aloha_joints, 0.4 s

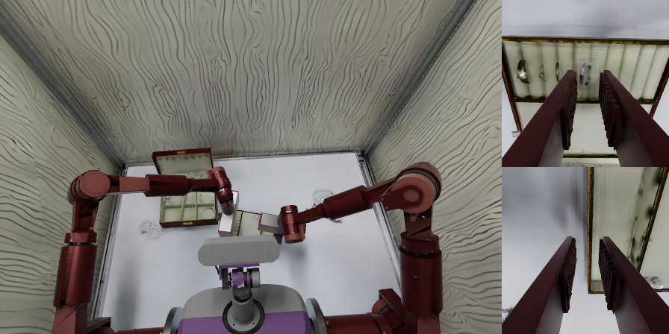R joints 71 94 -40 -113 -63 -41 106, 341 -134 67, 4 4 -100, 24 97 5, 16. L joints 134 -91 -140 -84 69 -52 29, 391 46 60, 0 0 -100, 98 -21 0, 16. Camera 52 -20 1142, 48 -2 -87, -6 -100 -1
[2.334, -1.581, -2.438, -1.460, 1.211, -0.916, 0.509, 0.17, 1.243, 1.637, -0.697, -1.967, -1.107, -0.710, 1.843, 0.18]

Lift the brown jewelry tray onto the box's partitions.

[2.341, -1.582, -2.435, -1.459, 1.217, -0.911, 0.506, 0.27, 1.243, 1.637, -0.697, -1.967, -1.107, -0.710, 1.843, 0.17]
